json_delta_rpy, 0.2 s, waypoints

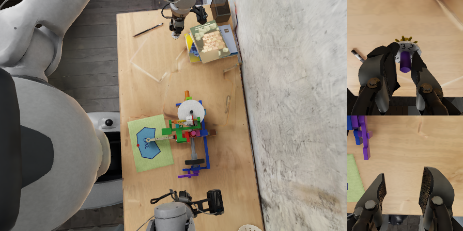R 344 -193 175, 23 0 -97, 5 -100 1, 42. L 379 521 79, -9 -1 -100, 1 -100 0, 12. Camera 310 -26 949, 2 19 -98, 99 -10 0

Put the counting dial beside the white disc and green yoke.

{"right": {"position": {"x": -0.2, "y": 0.0, "z": 0.0}, "grip": 0.35}, "left": {"position": {"x": -4.1, "y": -40.4, "z": 25.6}, "rotation": {"roll": 0.0, "pitch": 0.0, "yaw": -0.6}, "grip": 0.00}}
